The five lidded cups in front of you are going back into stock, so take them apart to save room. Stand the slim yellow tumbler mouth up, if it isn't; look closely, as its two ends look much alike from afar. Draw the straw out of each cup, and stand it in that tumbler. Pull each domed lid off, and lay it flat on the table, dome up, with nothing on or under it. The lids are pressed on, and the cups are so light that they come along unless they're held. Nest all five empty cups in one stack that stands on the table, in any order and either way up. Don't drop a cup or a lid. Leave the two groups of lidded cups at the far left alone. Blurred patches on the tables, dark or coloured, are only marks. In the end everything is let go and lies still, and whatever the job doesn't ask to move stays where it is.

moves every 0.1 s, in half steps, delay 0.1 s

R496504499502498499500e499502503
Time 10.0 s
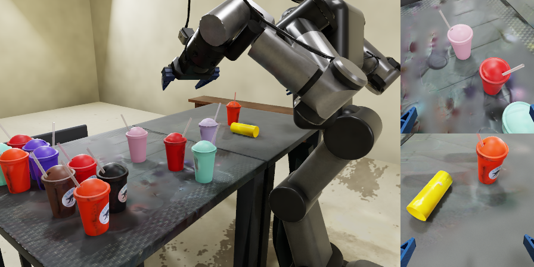C518 R609562625423559523526497596101e683532548 L482533463458559569587502550101e563523402

R479512494505488496500e496506512
R456524487512476492500e490510528
R435536482519464487500e486514540
R418542475525452485500e480518553
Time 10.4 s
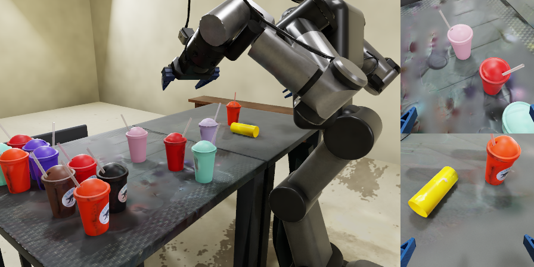C518 R604566624423562518514489598101e681534552 L482533463458559569587502550101e563523402

R406546466531442485500e475518563
R402550459537434484500e470516567
R402554452542428480500e463514573
R407552449548422480500e458510577
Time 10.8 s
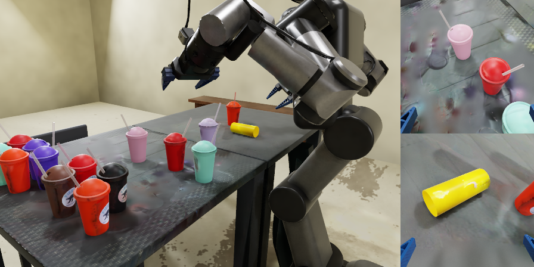C518 R586576617428569502470466589101e676536564 L482533463458559569587502550101e563523402

R415552448553416480500e456504578
R427550452556414479500e454498576
R441548461558414479500e451494575
R453544467558414479500e454488570
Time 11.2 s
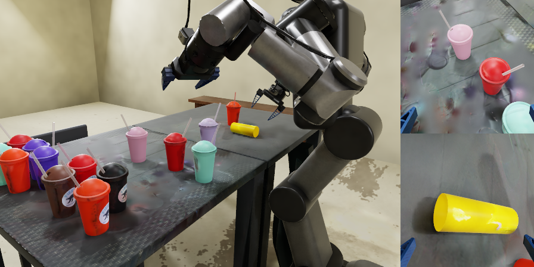C518 R570587607442581493423448538101e668537579 L482533463458559569587502550101e563523402

R465540478556416479500e456482565
R477536489554420480500e460478558
R487530500553428480500e465476552
R494524506547436482500e470476544
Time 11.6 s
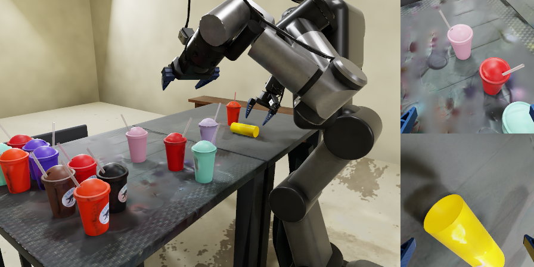C518 R565596604458591499414460467101e660534591 L482533463458559569587502550101e563523402

R497518509539444485500e474478536
R500514513531454485500e478482528
R500510513523468488500e484486520
R501504510515482493500e489490512
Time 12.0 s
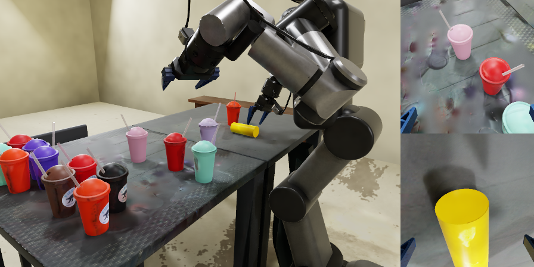C518 R564600606467594510431483430101e655530598 L482533463458559569587502550101e563523402

R501502504506492498500e497494505
hold
hold
hold
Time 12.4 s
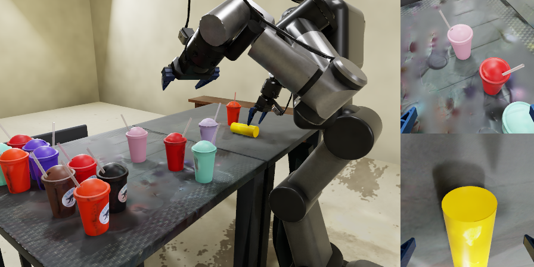C518 R565600607468594512434487426101e654529599 L482533463458559569587502550101e563523402

hold
R496512501500500500469
R492522503500500500469
R490528501500500500481
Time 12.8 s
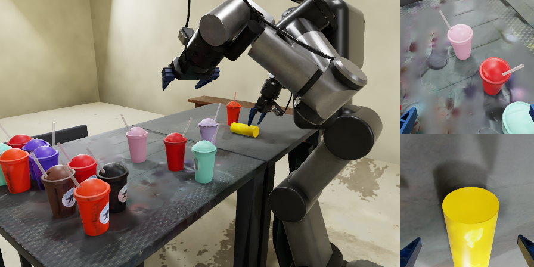C518 R564602607468594512434487426082e654529599 L482533463458559569587502550101e563523402

R488526502
R488528502e485502505
R488528502e485502507
R489526506
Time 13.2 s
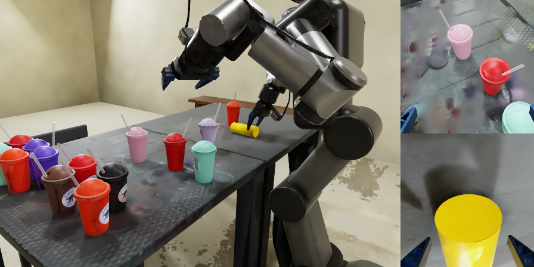C518 R562607607468594512435487425071e651531598 L482533463458559569587502550101e563523402

R489526504
R491518503
R496508499500500500460
R496502499500500500460
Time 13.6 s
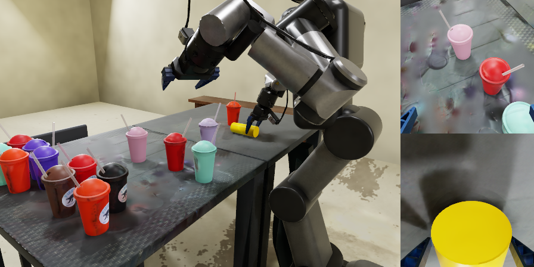C518 R561612608468594512435487425065e649533598 L482533463458559569587502550101e563523402

R497500499500500500460
R498500501500500500460
R500500500500500500460
R500500500500500500460
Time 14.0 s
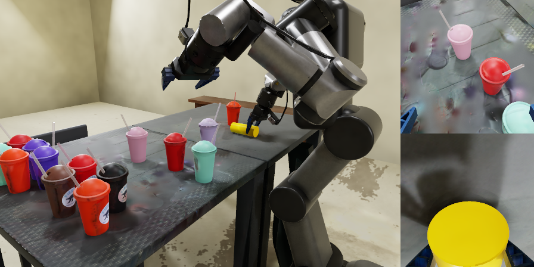C518 R561612608468594512435488425055e649533598 L482533463458559569587502550101e563523402

R500474500
R500448500
R495434504
R495438504
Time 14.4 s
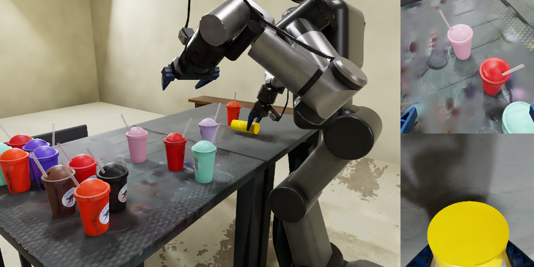C518 R561606608469594512435488425055e650531600 L482533463458559569587502550101e563523402

R495464504
R495486504e498484513
Re499488509
hold
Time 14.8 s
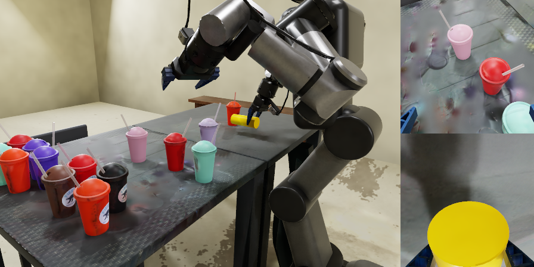C518 R561600608468594512434488425055e650527602 L482533463458559569587502550101e563523402

hold
hold
L503502508498506501500e496498499
L508510529493520504500e482490496
L516522556487538506500e463480491
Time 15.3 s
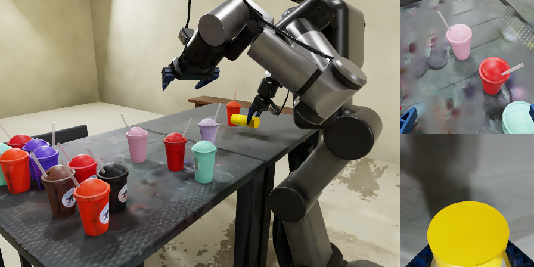C518 R561600608468594512435488425055e650527603 L483533464460560570588504547101e562522402

L527534575482554510500e448470488
L542546583480566511500e437460487
L556556580480572509500e432452491
L568564570480576509500e427448495
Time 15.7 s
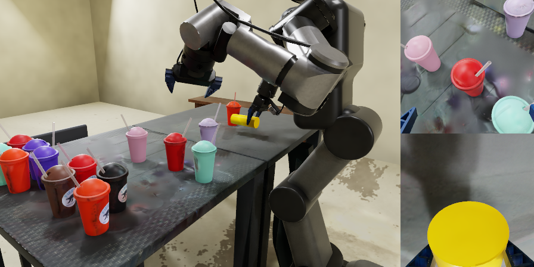C518 R561600608468594513435488425055e650527603 L490541479485567573599515506101e551516400

L576568553479574507500e429446501
L578568533482570504500e434446505
L575560515485564501500e442448509
L564552502487552500500e451454510
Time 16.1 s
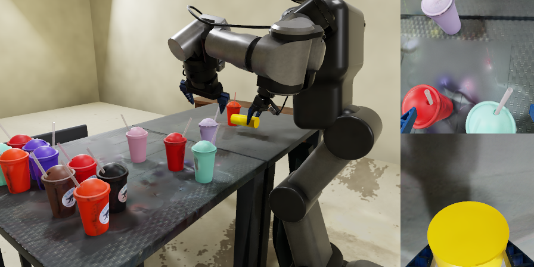C518 R561600608468594513435488425055e650527603 L505554488517576562587518453101e538506400

L547538495491536499500e465466509
L530524494493522498500e479480507
L512510498497508499500e491492503
hold
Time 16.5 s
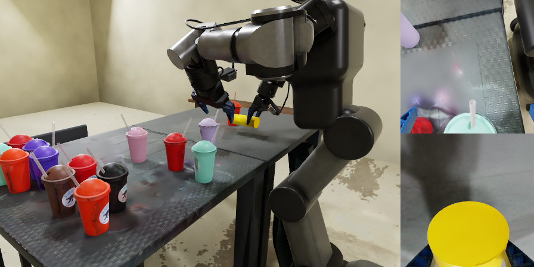C518 R561600608468594513435488425055e650527603 L513561487531579552573515434101e531499401

hold
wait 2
R492500501497504503490e497502499
R470500499486516509490e489510497
R440498497472534518490e476524491
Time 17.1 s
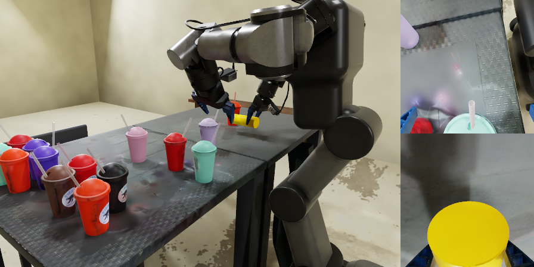C518 R559600608467594511433484428055e649528602 L513561487531579552573515434101e531499401

R410494496461548528490e464534487
R387488495449560532490e452540482
R370478497435570534490e439544476
R355466495424576538490e432546472
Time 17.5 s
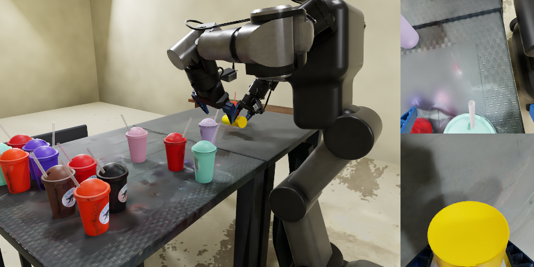C518 R540598606450587497418452468055e641534599 L513561487531579552573515434101e531499401

R354460498416578538490e428542467
R358456499411576536490e424538462
R366454502405574532490e421532459
R379458504404568528490e423526458
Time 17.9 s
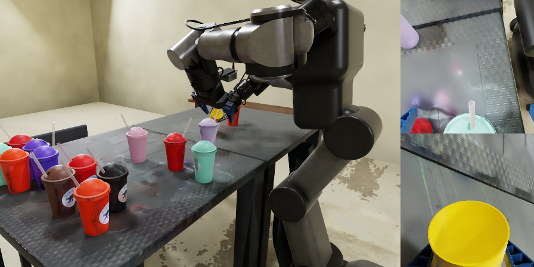C518 R510589606424563485439438549055e627542593 L513561487531579552573515434101e531499401

R396466505407560525490e428518461
R415478503415550518490e437512462
R433488501429540513490e447508467
R451490497446530509490e461506473
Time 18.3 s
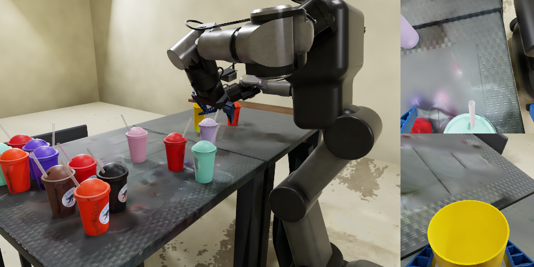C518 R491583607409540486477480595055e614546585 L513561487531579552573515434101e531499401

R473498496468518504490e477504482
R489500499488506502490e491500492
hold
hold
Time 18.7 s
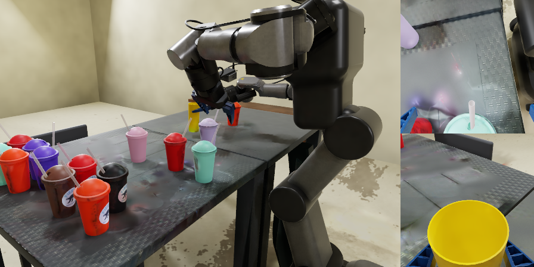C518 R486582606407534489488499599055e609546582 L513561487531579552573515434101e531499401

hold
hold
R501508497 L501510504500500500460
R499514498 L502522506500500500460
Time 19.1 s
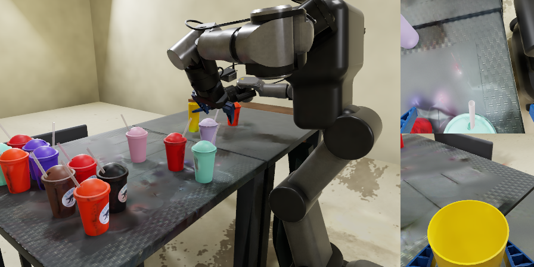C518 R486582607407534489488499599055e609546582 L513562487531579552573515434095e531499401

R500518500 L502530506498502501460
R501518502498502501490 L503530508498502501463e489490504
R501516502 L503528508501500502475e491492503
R502518499 L504530505500500500489
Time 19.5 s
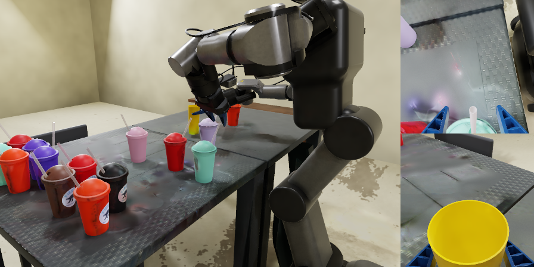C518 R486585606407534489488499599055e608546581 L513567489531579552573515433038e529499402

R500518500497500499490e497494509 L506530504
R500514500e497492511 L503526508
R501510502501498497536 L501514504498500501468
R500504500500500500536 L500504500498500501468
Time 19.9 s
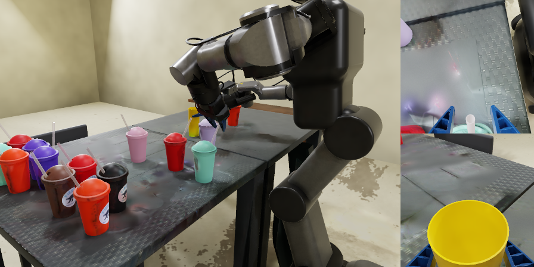C518 R486588606407534489488501599058e607546582 L514572490531579552573515434026e528499403

R500500500500500500530 L500500500501500502481
R502502499500500500511 L501500502501500502495
L503500501500500500495
L502500499500502500495
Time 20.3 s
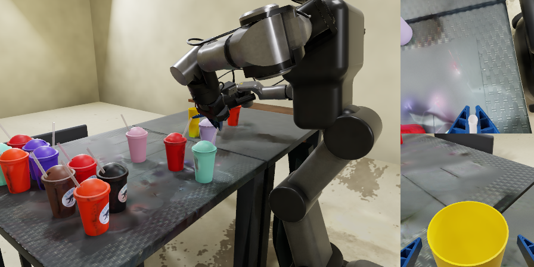C518 R486588606407534489488501599089e607546582 L514572490530580552573515434005e528499403

hold
hold
R504482501 L510472505
R509464501 L523446511
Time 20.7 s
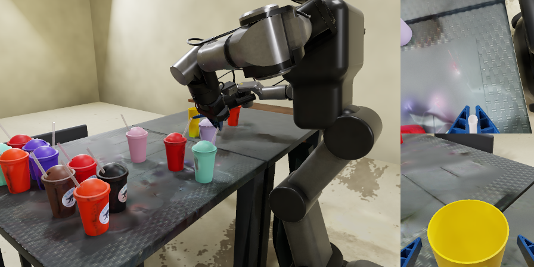C518 R486588606407534488488501599090e608546583 L514571490531580552573515433005e528499403

R516446503 L530422515
R520440502 L535410516
R520436502502498499506 L537404515
R519436500502498499506 L537404515
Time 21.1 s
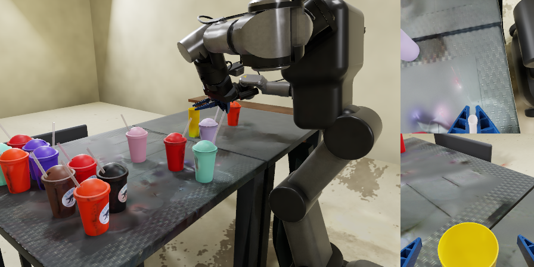C518 R489577607407534488488502599091e614545586 L521555493531580552574514434005e530495402

R518436503503500501505 L528404514
R517438501 L521402512
R518438503 L502408531e466440520
R518436504 L487416549e453416535
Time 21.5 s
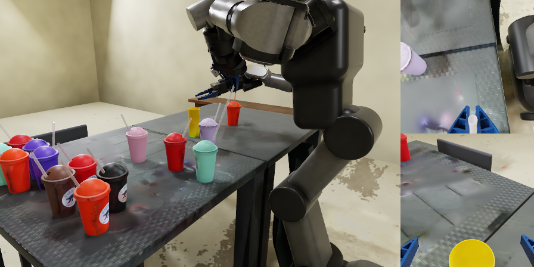C518 R492564607407534488488501599096e619544590 L527536497532580552573514434005e527490403

R518436504 L475430565
R516434505 L471438577
R515444506502500499505 L476454567
R510452505503500501505 L482464552
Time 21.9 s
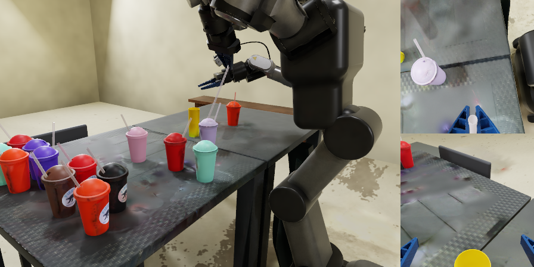C518 R496552607407535488488501599097e622541594 L522522510531580552573515433005e518473412

R505472503 L490482528
R501490502 L497494509
hold
hold
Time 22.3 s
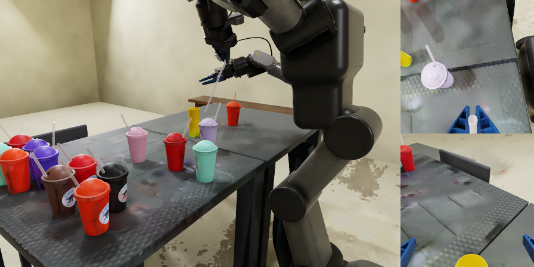C518 R497547607407534488488500599100e624540595 L521518515531580552573515433005e515466418

hold
R520508523505502496500e513498502
R574532570518510485500e552498504
R642556624535518473500e598494503
R694566646549518463500e626484500
R710556639551516456500e632472496
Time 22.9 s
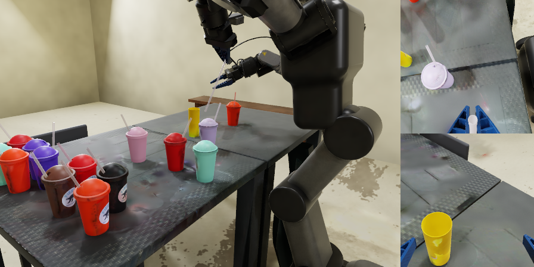C518 R516554624412547503494483598100e635539596 L521518515531580552573515433005e515466418

R687536606545512458500e609466493
R625516564530506471500e571474493
R554506524511502488500e530488496
R512502504
